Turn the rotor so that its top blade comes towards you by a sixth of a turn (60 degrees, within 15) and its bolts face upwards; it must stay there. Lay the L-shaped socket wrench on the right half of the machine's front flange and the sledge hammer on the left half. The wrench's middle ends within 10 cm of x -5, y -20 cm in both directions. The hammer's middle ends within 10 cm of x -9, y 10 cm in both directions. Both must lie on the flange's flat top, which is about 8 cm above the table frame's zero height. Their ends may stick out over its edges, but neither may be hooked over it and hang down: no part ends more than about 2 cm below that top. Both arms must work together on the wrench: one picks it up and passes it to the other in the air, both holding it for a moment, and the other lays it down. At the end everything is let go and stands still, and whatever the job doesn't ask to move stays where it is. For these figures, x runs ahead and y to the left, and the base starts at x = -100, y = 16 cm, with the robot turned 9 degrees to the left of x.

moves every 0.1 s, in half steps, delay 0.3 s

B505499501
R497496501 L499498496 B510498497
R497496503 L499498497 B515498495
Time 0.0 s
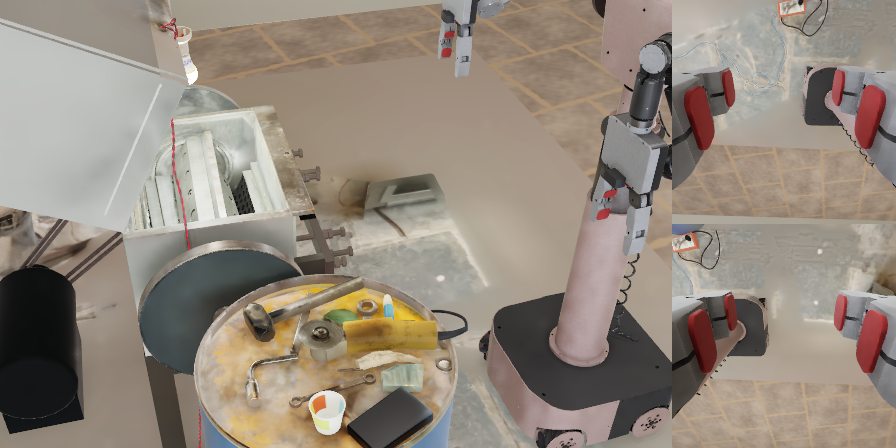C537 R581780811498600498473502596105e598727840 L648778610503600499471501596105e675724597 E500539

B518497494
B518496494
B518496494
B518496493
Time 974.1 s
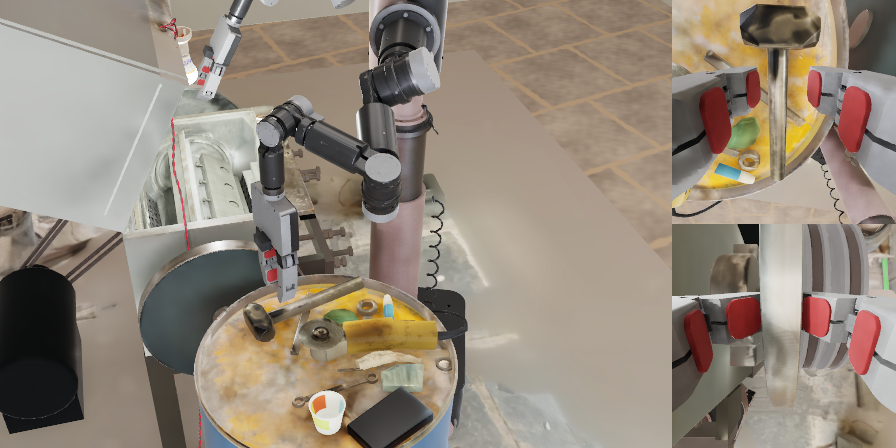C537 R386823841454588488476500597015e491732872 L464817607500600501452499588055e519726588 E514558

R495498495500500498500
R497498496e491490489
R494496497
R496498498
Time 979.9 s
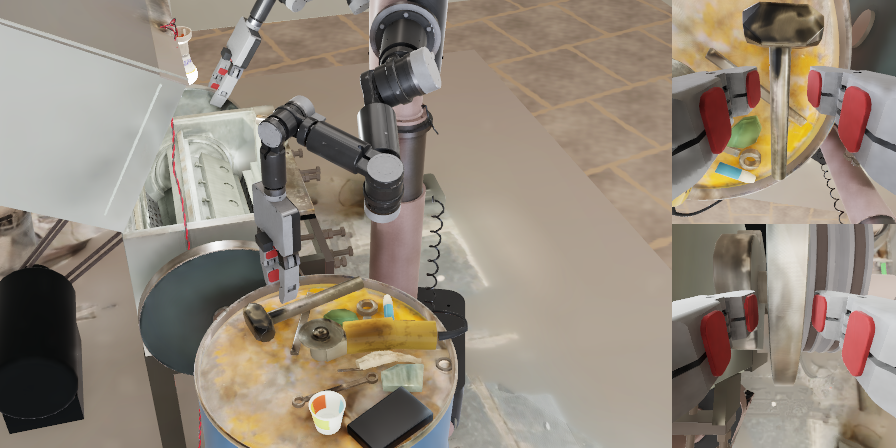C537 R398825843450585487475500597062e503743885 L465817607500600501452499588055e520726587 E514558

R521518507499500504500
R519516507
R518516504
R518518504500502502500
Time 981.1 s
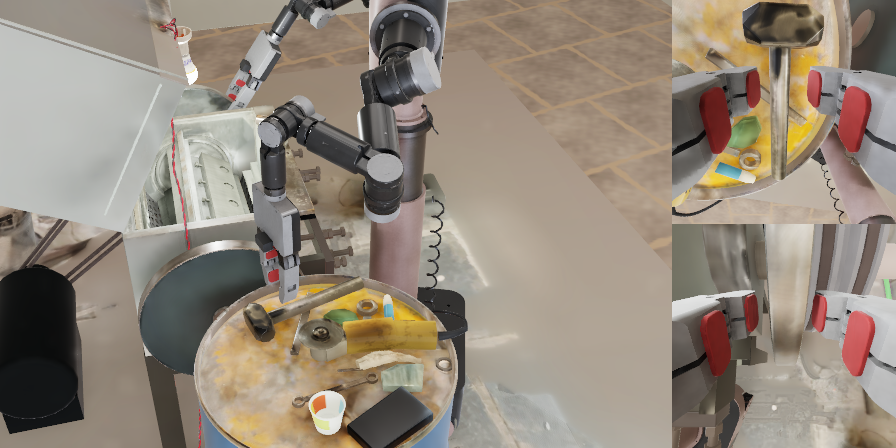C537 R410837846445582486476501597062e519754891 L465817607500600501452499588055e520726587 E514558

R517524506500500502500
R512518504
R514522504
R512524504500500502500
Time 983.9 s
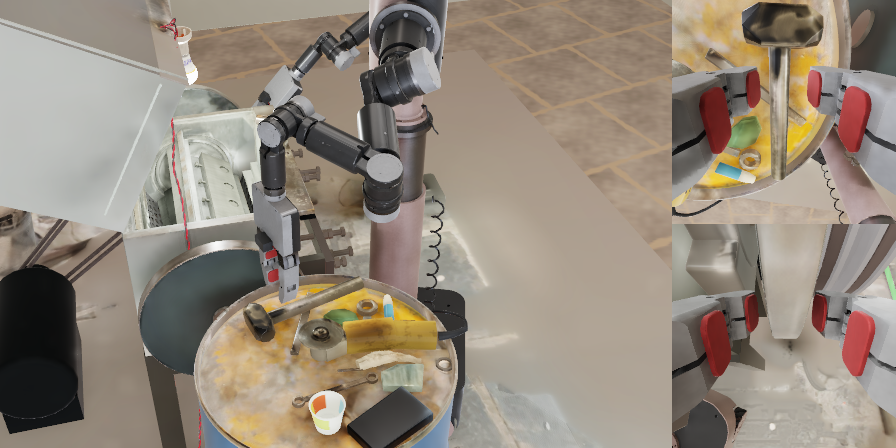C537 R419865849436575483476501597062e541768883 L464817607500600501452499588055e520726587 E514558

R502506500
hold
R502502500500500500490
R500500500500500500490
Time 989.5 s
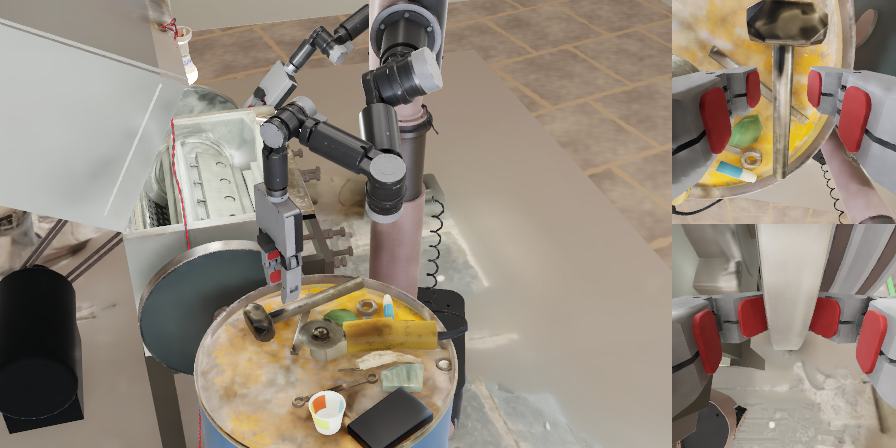C537 R416860848437576484476500597016e536766886 L466817606500600501451499587055e521726587 E514558

R494472501 L496498501
R494472499500500498505 L496498501
R494474499501500496505 L495500503
R492472501500500498505 L495500503
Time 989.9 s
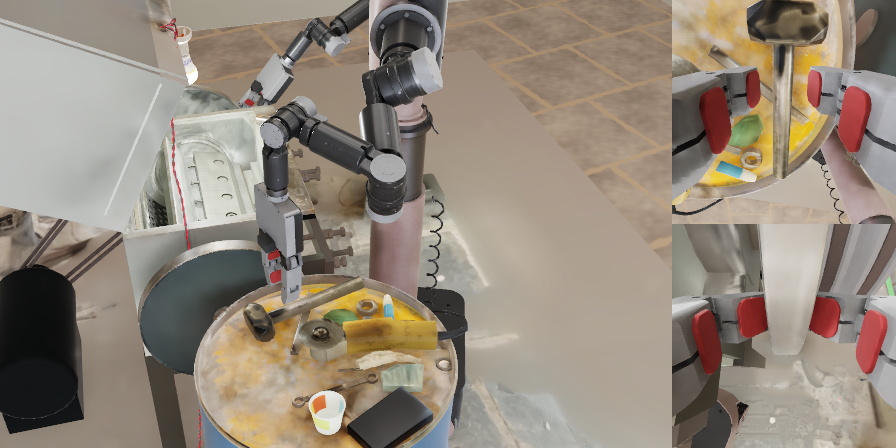C537 R415855848439578485476500597016e532763888 L466817606500600501451499587055e521726587 E514558

R490472501500500498506 L496498501
R492474501503500496505 L496498501
R490474501502500498505 L496500501
R488474500500500498505 L495500503
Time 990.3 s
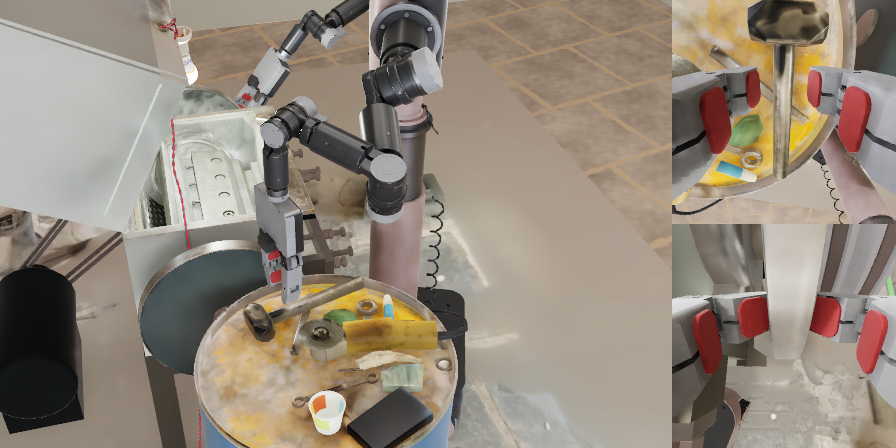C537 R413849847441579484475501597016e528760890 L466817606500600501451499587055e521726587 E514558

R488474500500500498505 L493498503
R486472500500500498505 L496498501
R486474500502500498506 L496500501
R484474500502500498505 L493500503
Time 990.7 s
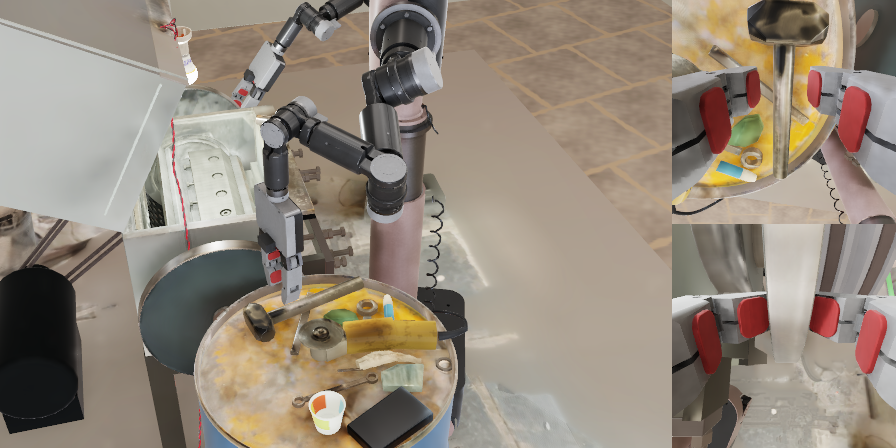C537 R411845846444581485476501597016e523757891 L466817606500600501451499587055e521726587 E514558

R484474498500500498505 L495500503
R482474497500500498505 L496498501
R482476499502500498505 L496498501
R480476497502500500505 L495500503
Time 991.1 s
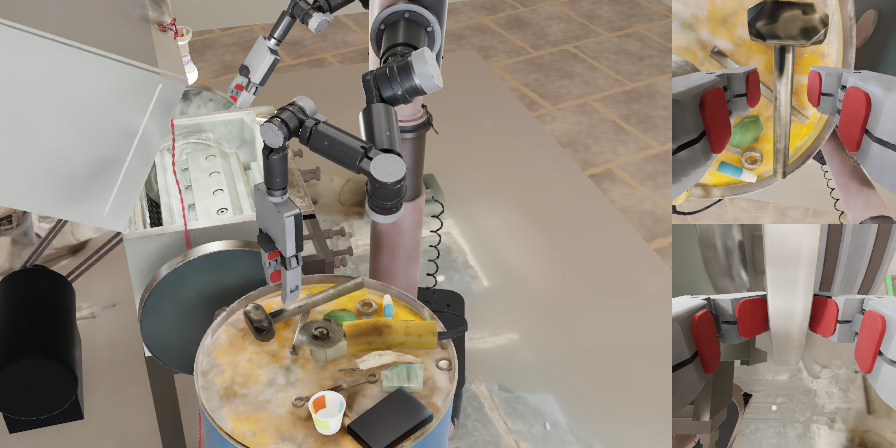C537 R409840846446583486476501597016e518754890 L466816606500600501451500587055e521726587 E514558

R480476497500500500505 L497500504
R480476497500500498500
R478476495
R476478495500498498500
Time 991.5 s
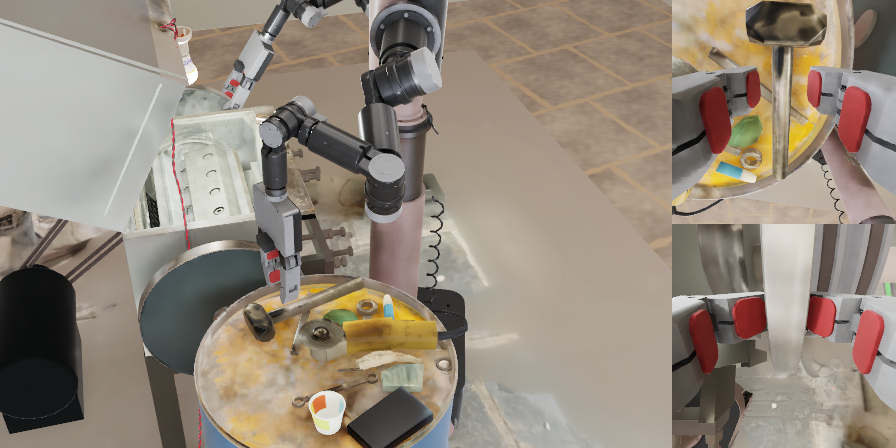C537 R405836845447584487476500597015e512751888 L465816606500600501451500587055e521726587 E514558

R476478495
R475478493500500498500
R475480493
R475480493502500498500
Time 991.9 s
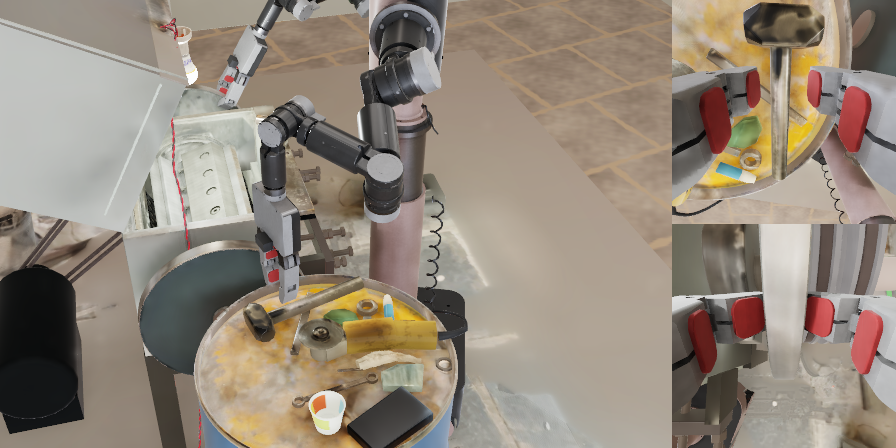C537 R402832845449585487476501597015e507747886 L465816606500600501452500588055e520726587 E514558

R474482495
R475482493500500498500
R483488494
R483488494
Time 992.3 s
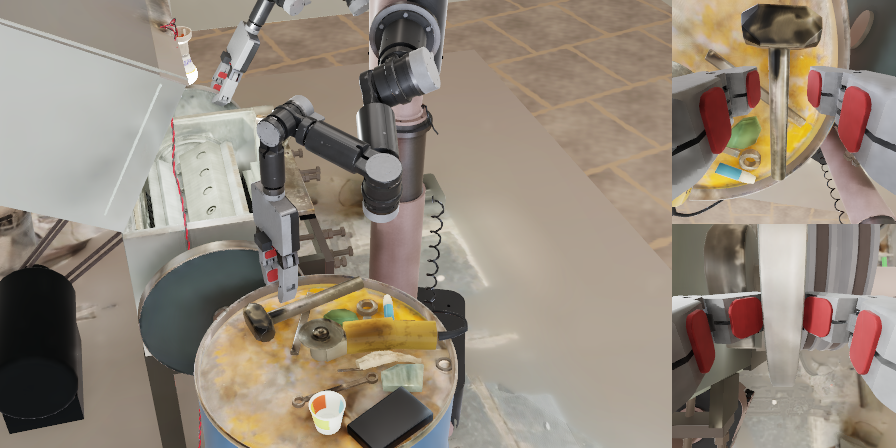C537 R397828844451586488476500597015e502744883 L464816607500600501452500588055e519726587 E514558

R482490496
R483490494500498498500
R491494495
R488492497
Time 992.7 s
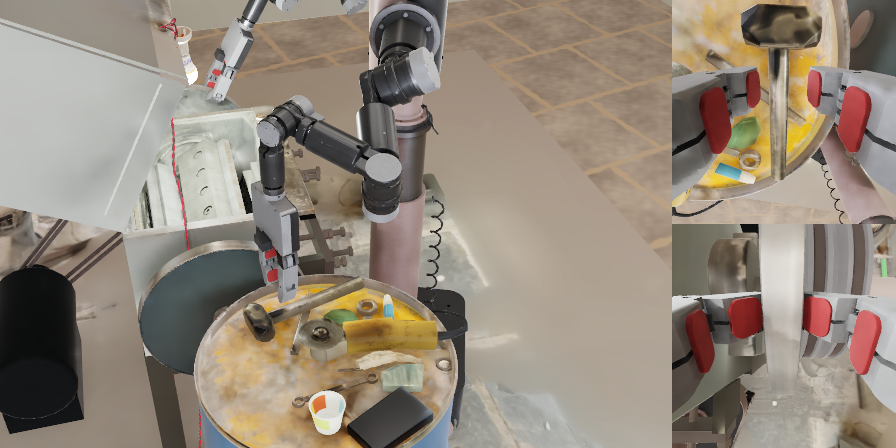C537 R393826843451587488477500597015e499741880 L464816607500600501452500588055e519726587 E514558

R486494496
R487494494502500498500
R487494494
R489494495
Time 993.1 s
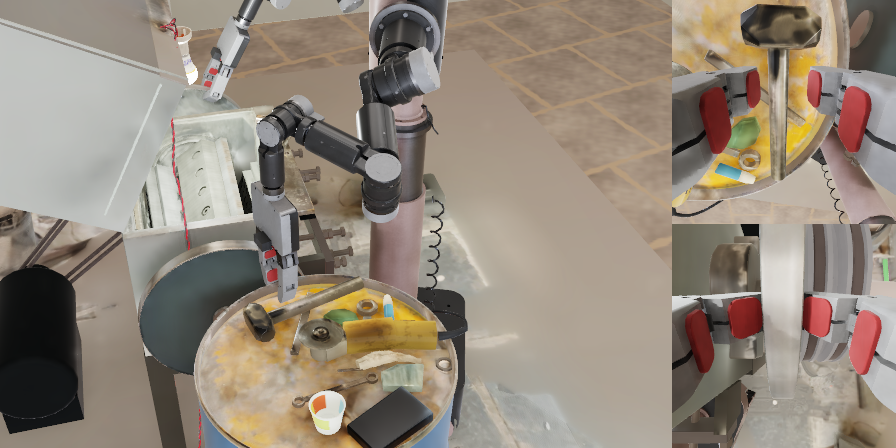C537 R391825842453587488476501597015e496738877 L464816607500600501452500588055e519726588 E514558

R491494495
R491494495
R490496497e489482495
R490496497e489482495
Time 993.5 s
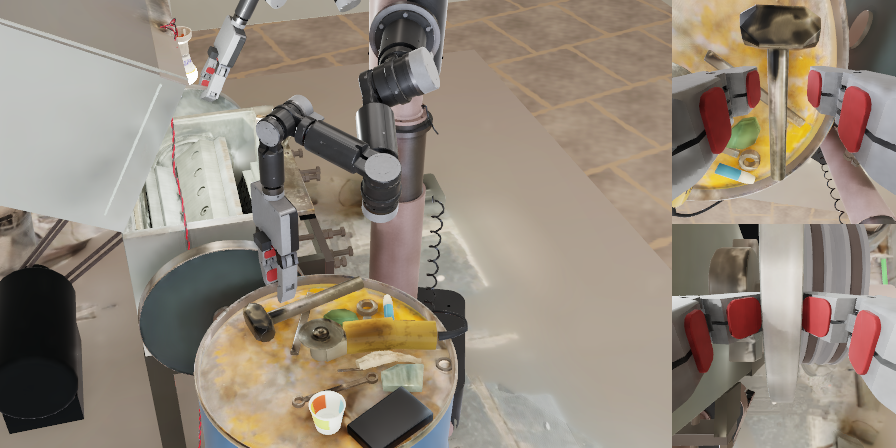C537 R389824842453588489476500597015e494736875 L464816607500600501452500588055e519726588 E514558

R492494499500500498500
R493496495
R491496495
R495498495
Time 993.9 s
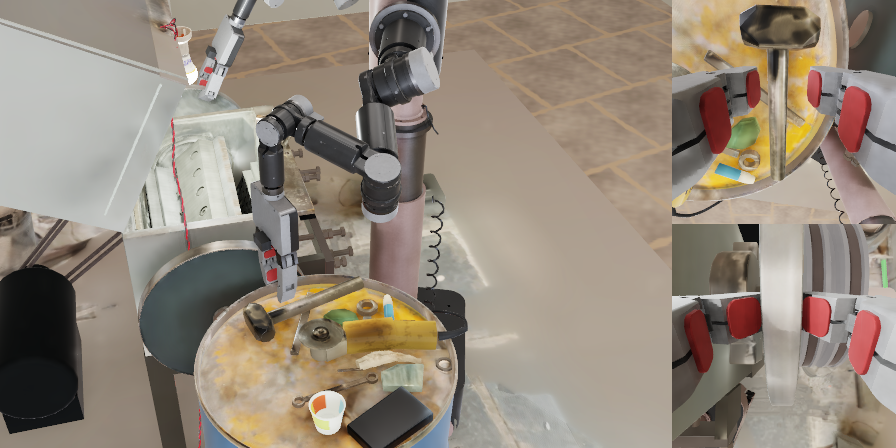C537 R388823842453588488476500597015e493734874 L464816607500600501452500588055e519726588 E514558

R494498497
R492496497
R492496497
R493496495
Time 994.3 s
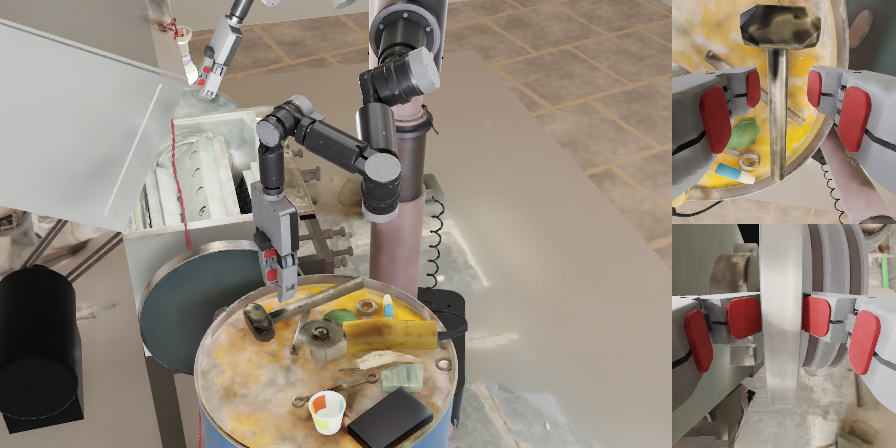C537 R387823841454588489476500597015e492733872 L464816607500600501452500588055e519726588 E514558

R495498495
R494498497
R492496497
R493496495
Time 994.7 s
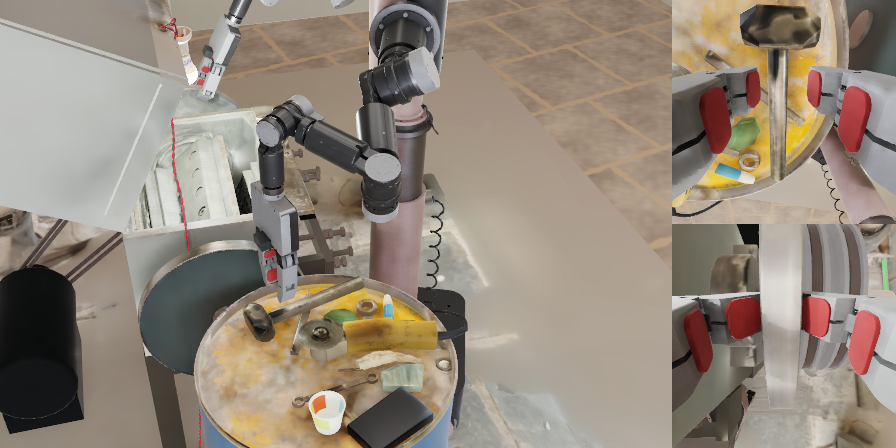C537 R386823841454588489476500597015e491732871 L464816607500600501452500588055e519726588 E514558

R495498495
R496498498
hold
hold
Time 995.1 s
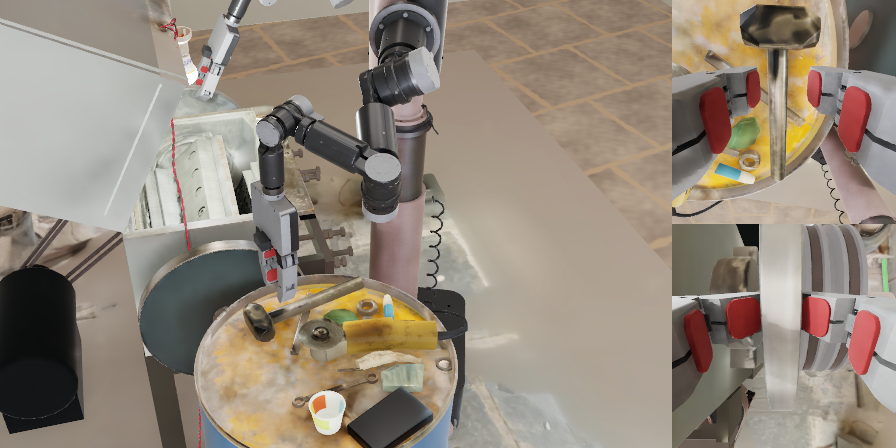C537 R385822841454588489476500597015e490732870 L464816607500600501452500588055e519726588 E514558

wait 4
R500496498500498498510
R502494498500500498510
R500490498500500500513
R502488500500498500517
R502490500500500500518
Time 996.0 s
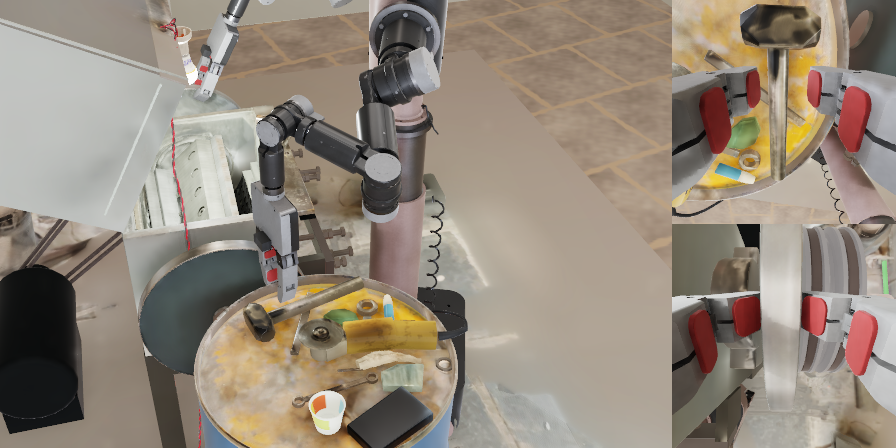C537 R385822841454588488476500597023e490731870 L464816607500600501452500588055e519726588 E514558

R502492500500502500518
R500496500500500500516
R498498500500500502513
hold
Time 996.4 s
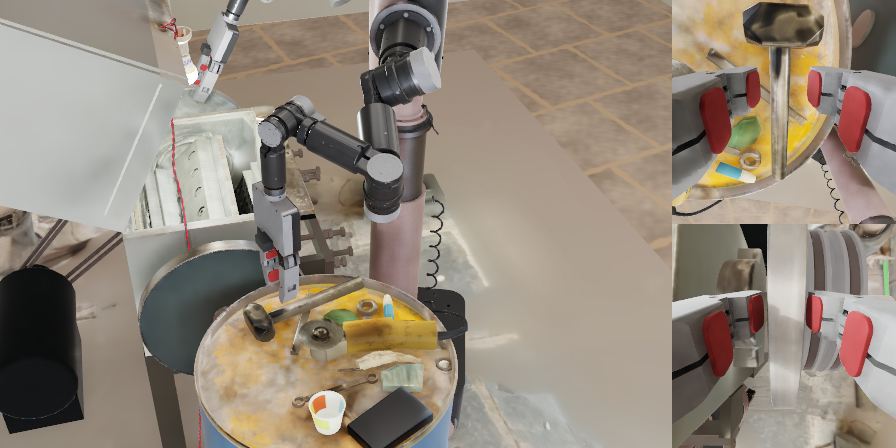C537 R385820840455588488475500597049e489731871 L465816607500600501452500588055e520726587 E514558

hold
hold
hold
hold
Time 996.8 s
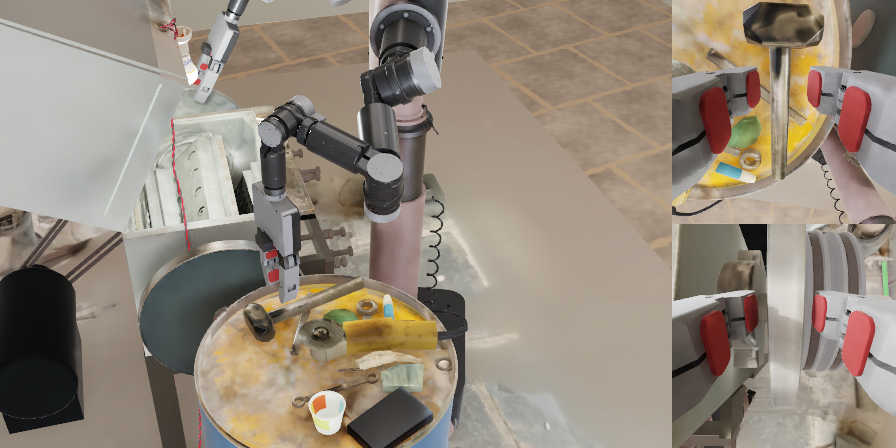C537 R385820840454588488475500597062e490731872 L465816606500600501452500588055e520726587 E514558

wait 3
R506500501
R514502502
R520506505
R523510507499500504500
R525510507
R523510507
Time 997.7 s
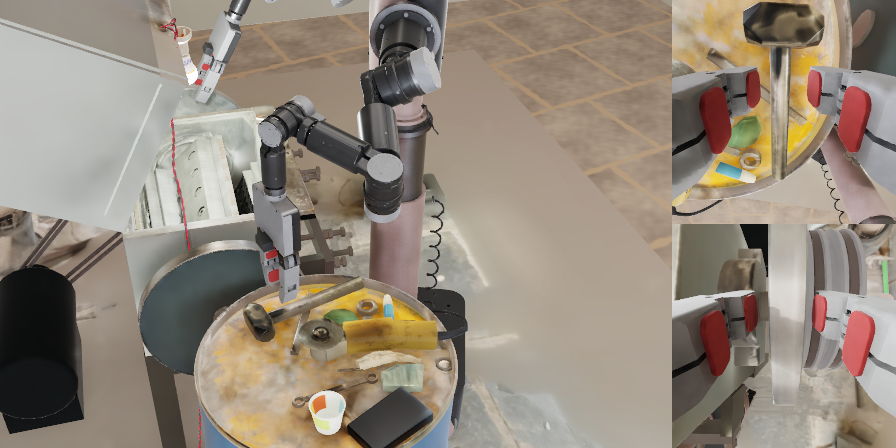C537 R387820840454588488476500597063e491732874 L465816606500600501452500588055e520726587 E514558

R519508507500500502500
R521510507
R525514507500498502500
R519510507e526526516
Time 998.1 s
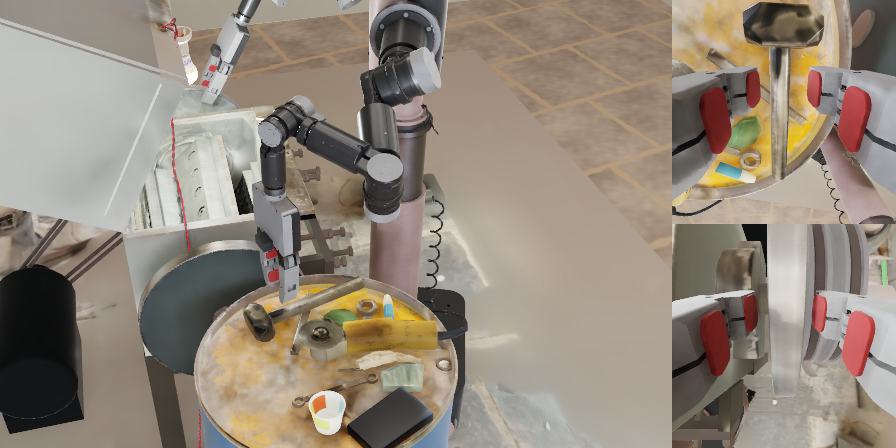C537 R392822841452587488476500597063e496737879 L465816606500600501452500588055e520726587 E514558

R521512507500500502500e526526514
R522514503497502504500
R525516507
R519512507500500502500
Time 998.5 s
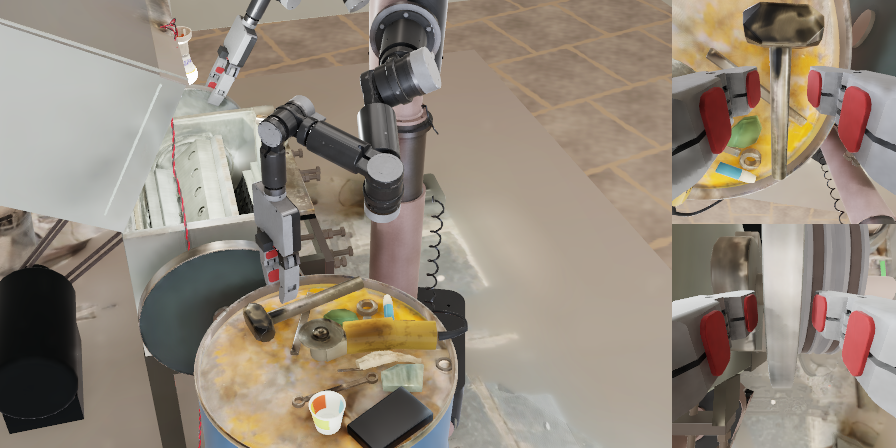C537 R396824844451586488475500597063e500741883 L465816606500600501452500588055e520726587 E514558

R517514506
R521518507500500502500
R521518507
R518514504500500502500
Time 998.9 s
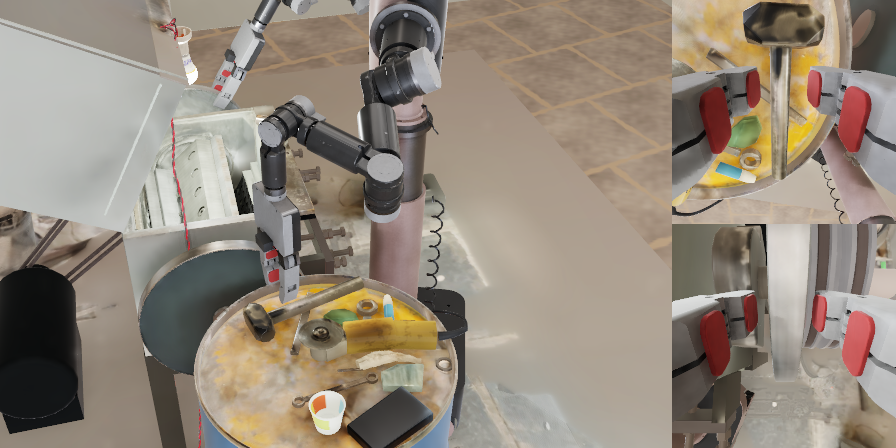C537 R401827844449585487476500597063e506745887 L465816606500600501452500588055e520726587 E514558

R518514504e528522506
R520520505500500502500
R520522505499500504500
R518516504
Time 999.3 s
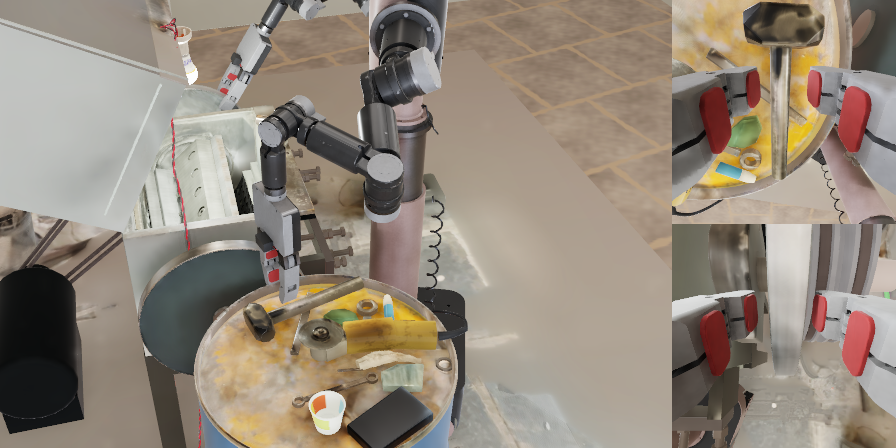C537 R404830845447584487476500597063e510748889 L465816606500600501452500588055e520726587 E514558

R518516504
R516520504498500502500
R517522506
R515518506500500502500
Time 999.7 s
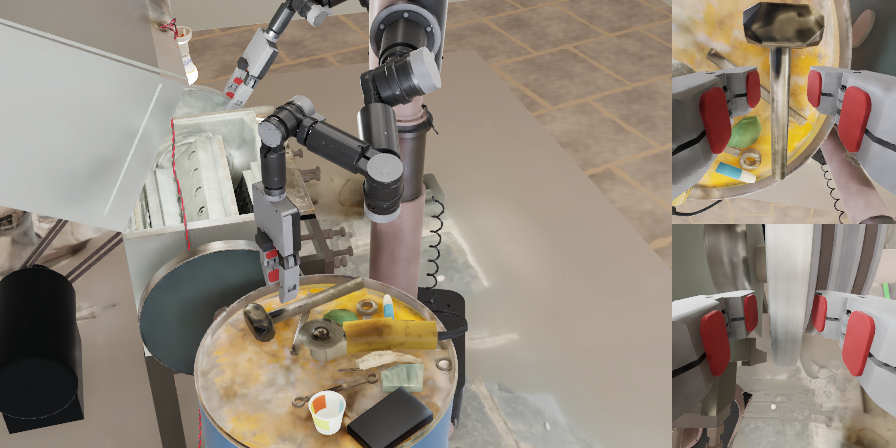C537 R408834846446583486476500597063e516752890 L465816606500600501452500588055e520726587 E514558

R514518502
R516522504500500502500
R516524504499500504500
R514520504
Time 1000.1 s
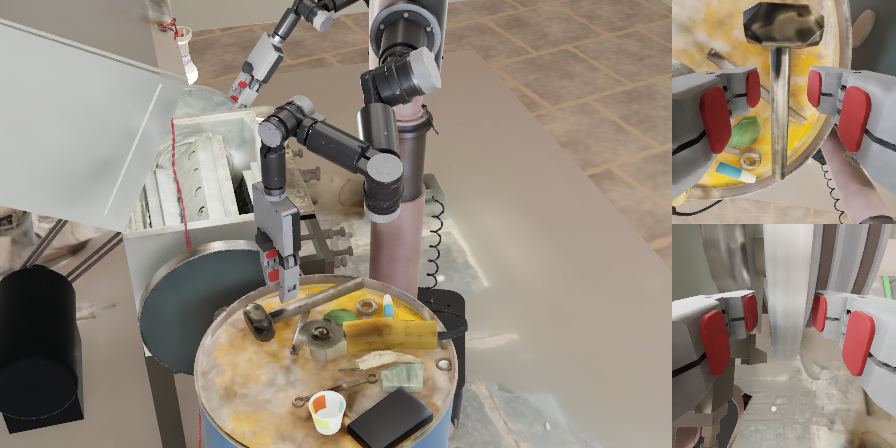C537 R411838847444582486476500597063e522755892 L465816606500600501452500588055e520726587 E514558

R512520504
R512522504500500502500
R514526504499500504500
R512522502
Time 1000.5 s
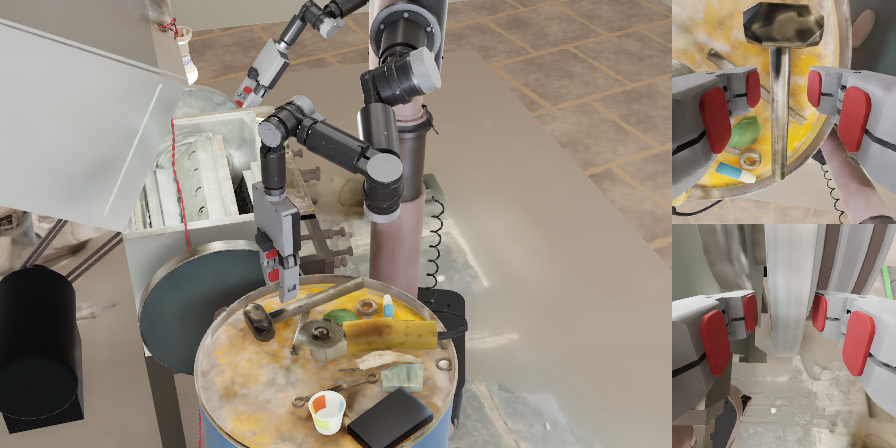C537 R414843847443580485475500597063e527758892 L465816606500600501452500588055e520726587 E514558

R510520501498500502500
R508522503
R512528504500500502500
R508520501
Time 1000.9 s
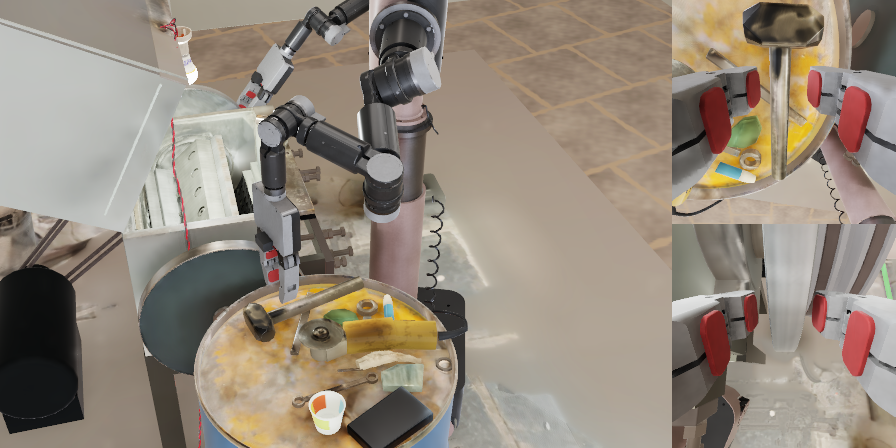C537 R416847848441579485475500597063e531760891 L465816607500600501452500588055e520726587 E514558

R508522501
R506524503500500502500
R508526503499500504500
R508522501
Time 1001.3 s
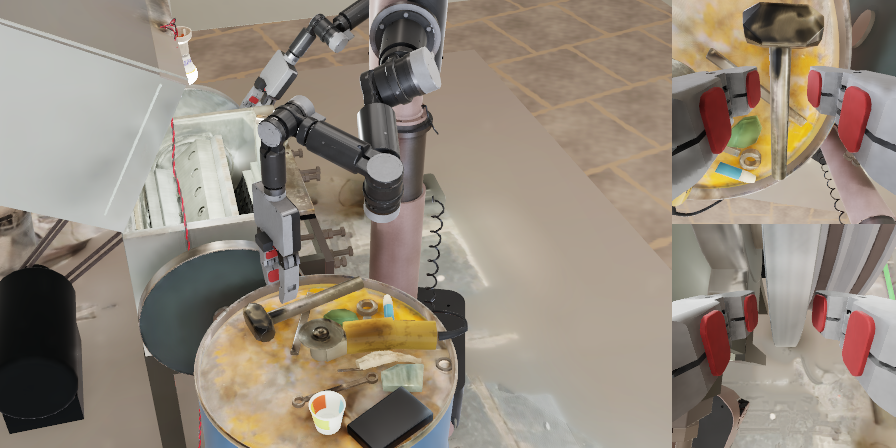C537 R418852849440578484475500597063e535763890 L465816607500600501452500588055e520726587 E514558

R506522501
R502520500500500502500
R502518500
R504518501500500502500
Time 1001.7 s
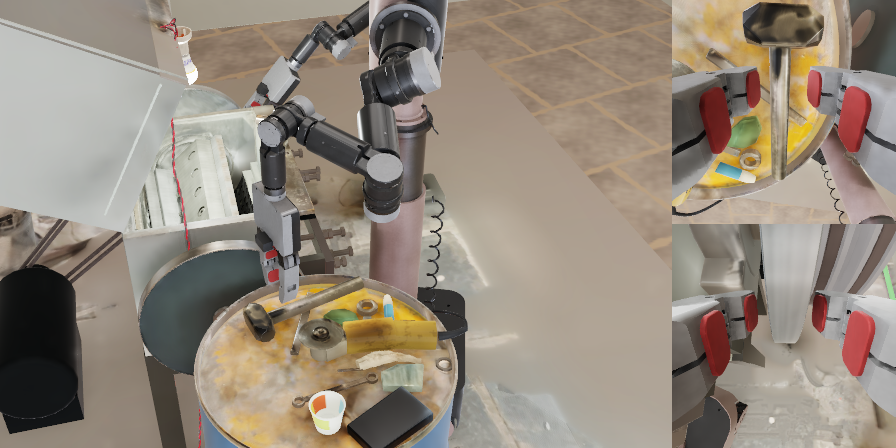C537 R419857849438577484475500597063e538765888 L465816607500600501452500588055e520726587 E514558

R502514500
R502510500
R500508500500500502500
R500510500
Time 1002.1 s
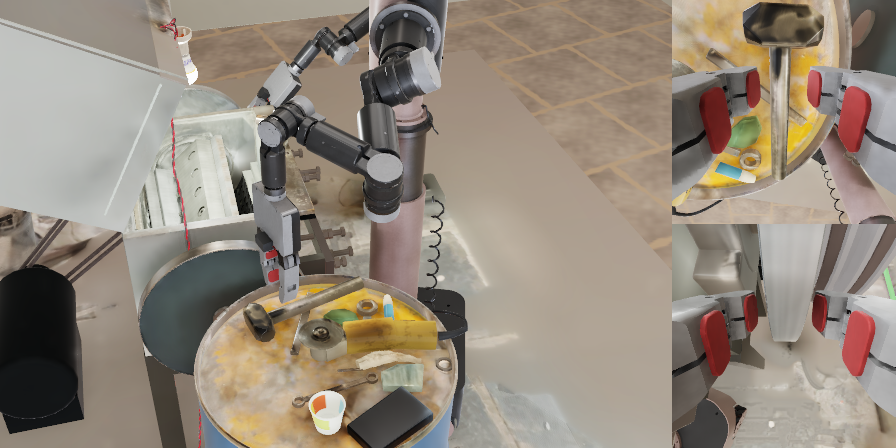C537 R419861849437576484475500597063e540767885 L465816607500600501452500588055e520726587 E514558

R502512500
R500510500
R500508500498500502500
R500506500
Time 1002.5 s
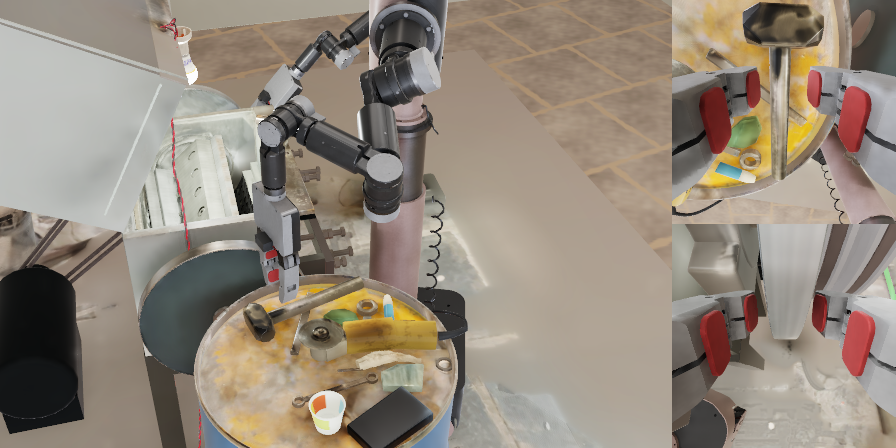C537 R419864849436575484476500597063e541768884 L465816607500600501452500588055e520726587 E514558

R502508502
R500506500
R500504500
hold
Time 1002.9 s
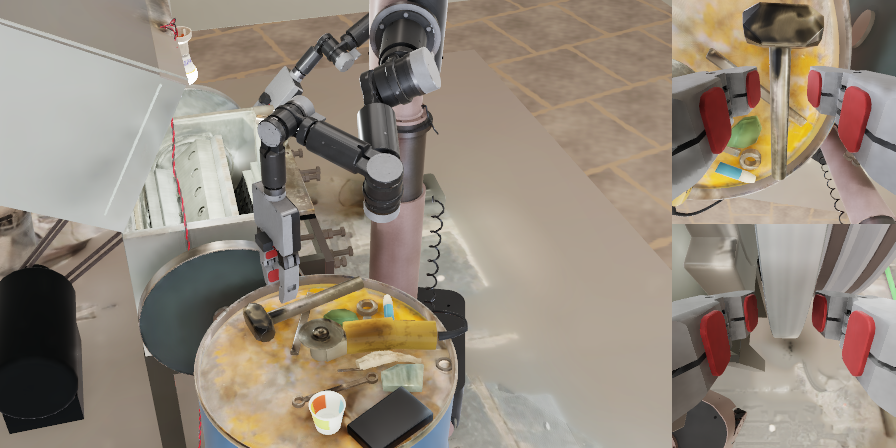C537 R419866849435575483476501597063e541769883 L465816607500600501452500588055e520726587 E514558

R500500500500500500489
R500500500500500500489
hold
hold
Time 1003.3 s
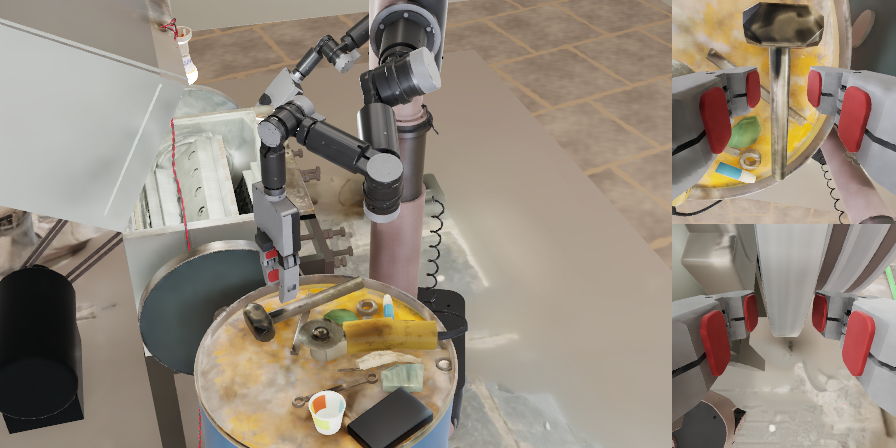C537 R420867849436575483476501597057e541769882 L465816607500600501452500588055e520726587 E514558

hold
hold
hold
hold
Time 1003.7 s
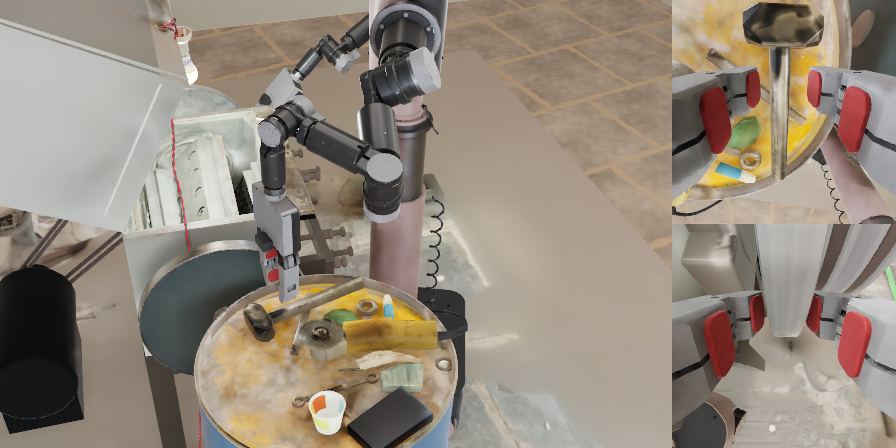C537 R420867849436575483476501597050e541769882 L465816607500600501452500588055e520726587 E514558

hold
R500498500500500500494
R500498500500500500494
hold
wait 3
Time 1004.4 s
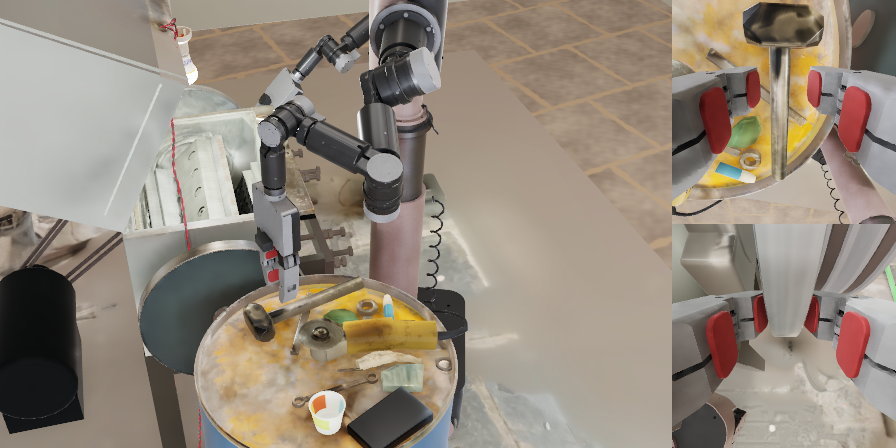C537 R420867849435575483476501597043e541769882 L465816607500600501452500588055e520726587 E514558

hold
R500500500502500500496
hold
R500500500500500500508
hold
R498500500500500500496
R498502500
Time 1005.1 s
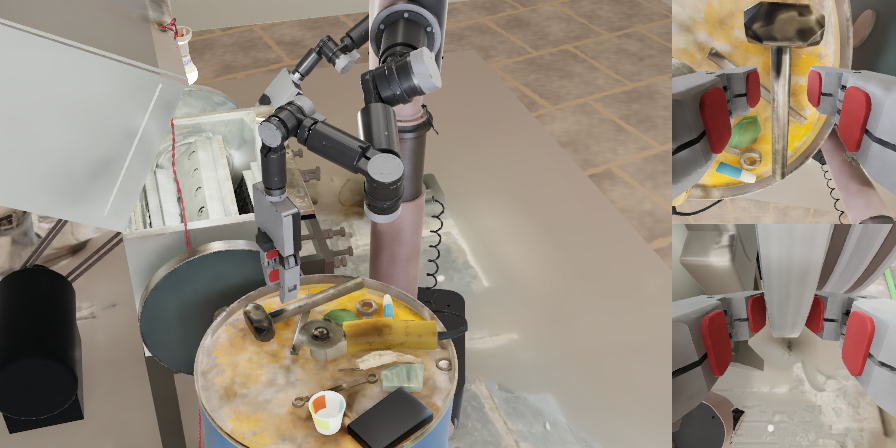C537 R419867849436575484475500597038e541770882 L465816606500600501452500588055e520726587 E514558

R498502500500500500509
hold
R500502500500500500494
hold
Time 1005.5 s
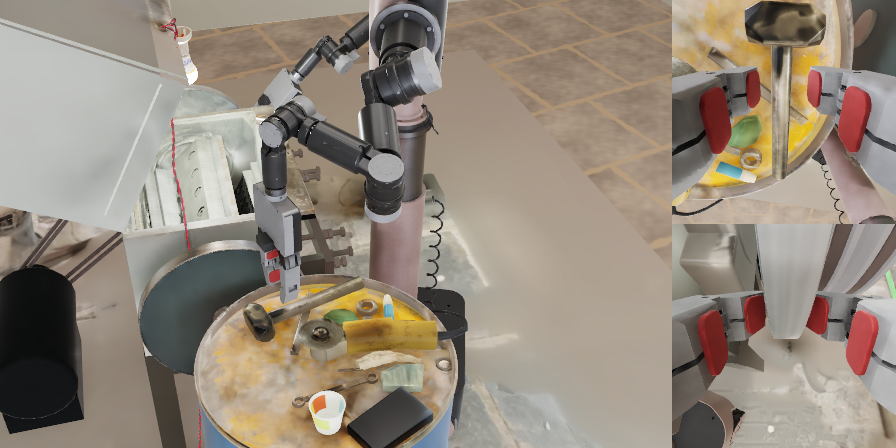C537 R419867849435575483475500597033e540770881 L465816606500600501451500587055e520726587 E514558

R498502502500500500507
R498502502
R500502500500500500496
R498502500
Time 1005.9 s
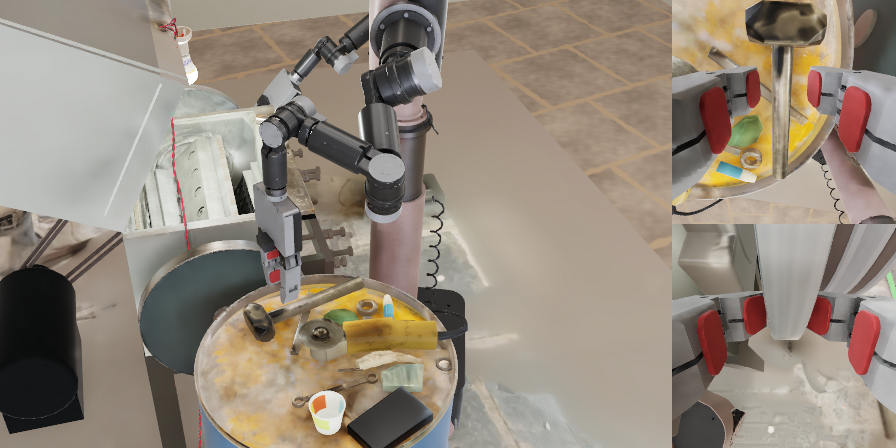C537 R418867849435574483475500597026e540770881 L465816606500600501451500587055e521726587 E514558

R498502502
R500502502502500500508
R500502500500502500496
hold
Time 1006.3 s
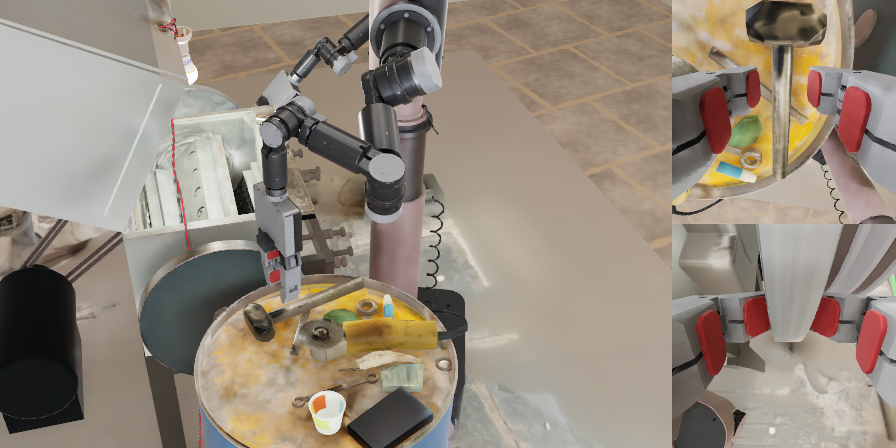C537 R417868848435574483475501597019e539770881 L465816606500600501451500587055e521726587 E514558

R500500502
R500500502502500500506
hold
hold
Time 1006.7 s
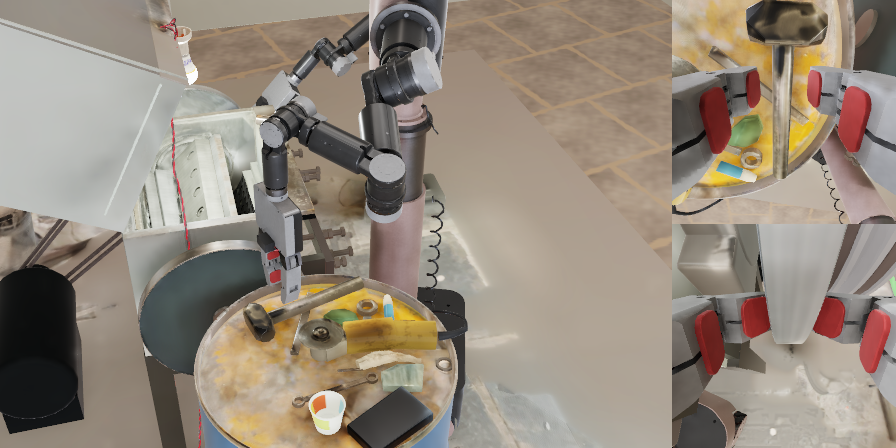C537 R417868847435574483476501597015e539770880 L466816606500600501451500587055e521726587 E514558

R502500502500500500505
R502500502500500500505
hold
R502498502
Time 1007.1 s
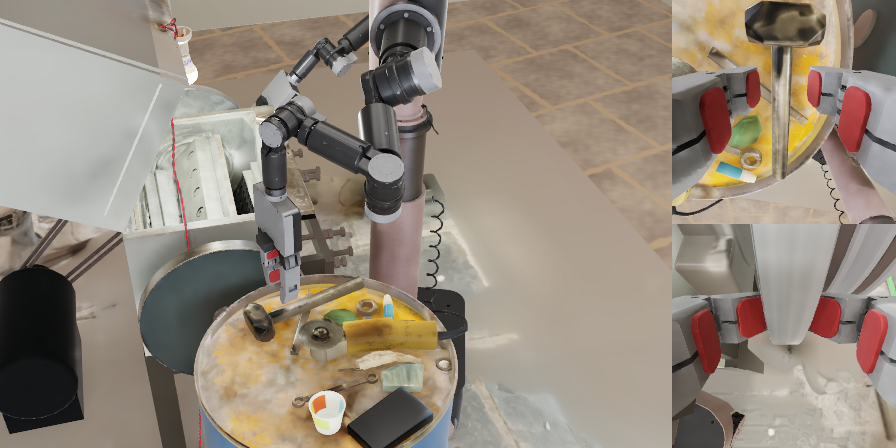C537 R417868848435574484476500597015e539770879 L465816606500600501451500587055e520726587 E514558

R502494502
R502490500
R502486500
R502484502500500498505
R502480502501500496505
R500476502502500498505 L496498501
R498472502502498498506 L496498501
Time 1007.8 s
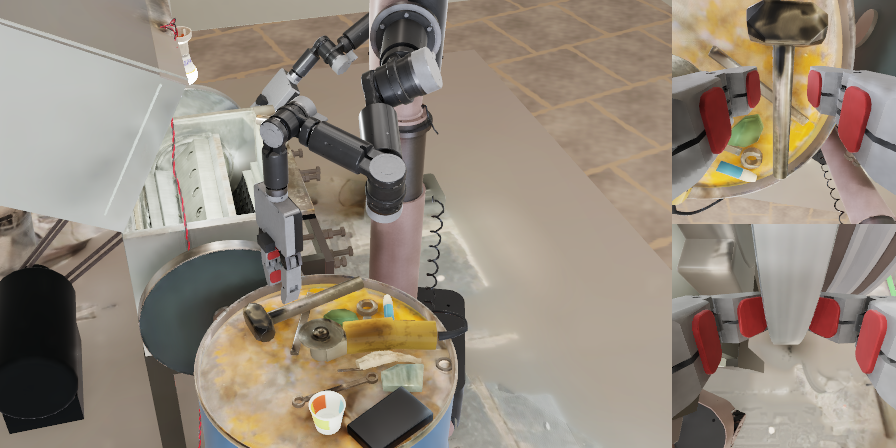C537 R417866848436575484476500597016e538769881 L466816606500600501451500587055e521726587 E514558

R500472502500500498506 L496500501
R497472504502500498505
R498472502500500498505
R496470501500500498500
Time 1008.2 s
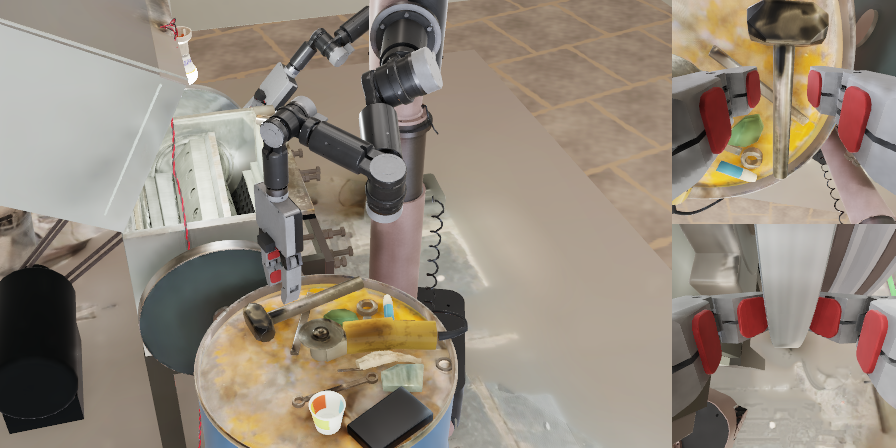C537 R416861848437576484476500597015e536767885 L466816606500600501451500587055e521726587 E514558

R496472501503500496505
R494472501502500498505 L496498501
R492472501500500498505 L496498501
R494474501500500498505 L496500501
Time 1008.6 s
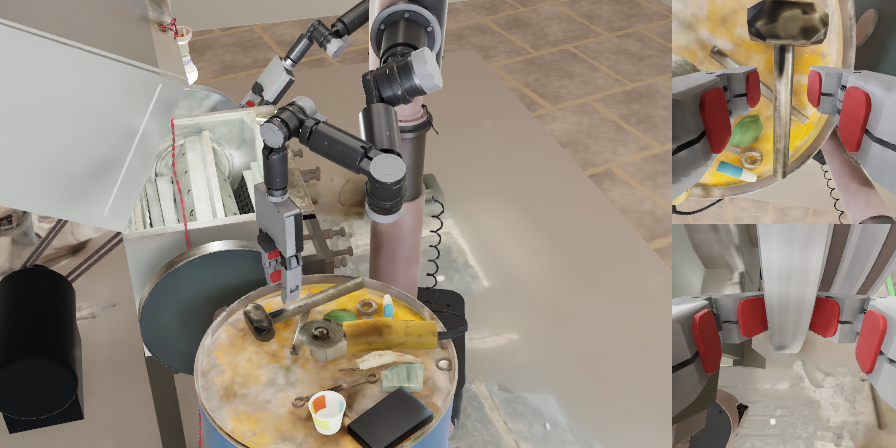C537 R415855848439578484476500597016e533764888 L466817606500600501451500587055e521726587 E514558

R492472501502500498505 L496500501
R492472499500500498505 L496498501
R490472501500500498505 L495498503
R490474503503500496506 L495500503
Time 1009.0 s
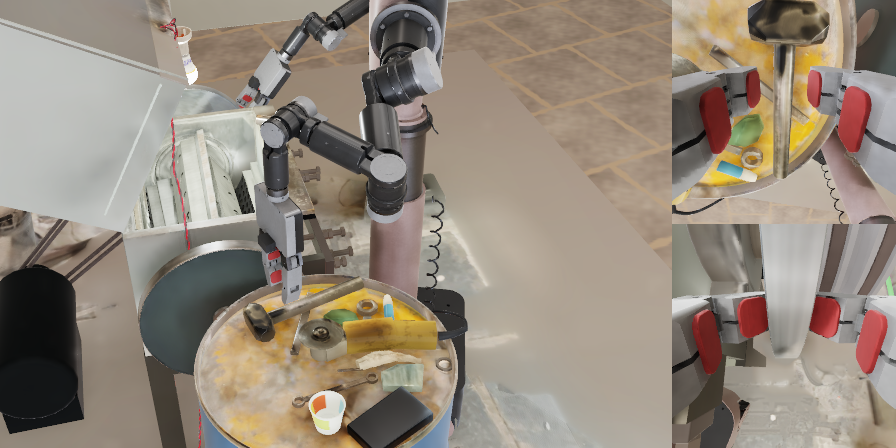C537 R413850847441579485476500597016e529761889 L466817606500600501451500587055e521726587 E514558

R488474500502500498506 L496500501
R486472500500500500505 L496498501
R488474500500500498505 L495498503
R486474502502500498505 L495500503
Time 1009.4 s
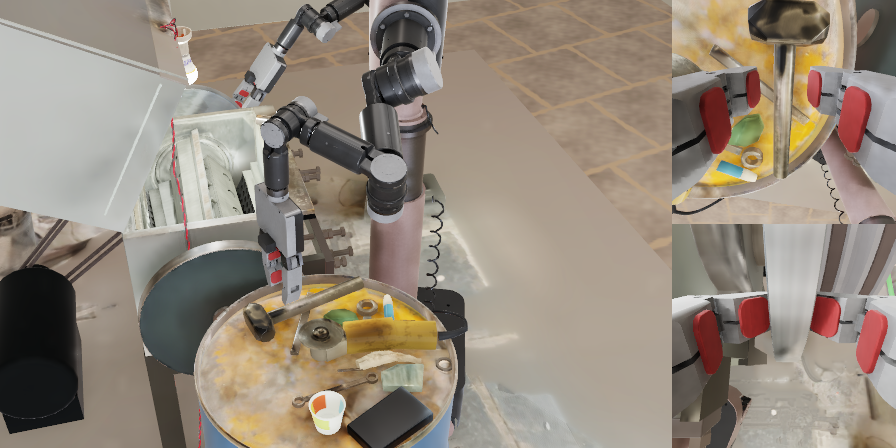C537 R412845846443581485476500597016e523758890 L466817606500600501451500587055e522726587 E514558

R484472500502500498505 L494500501
R484474498500500498505 L495498503
R484474498500500498505 L495498503
R482474499502500498505 L496500501
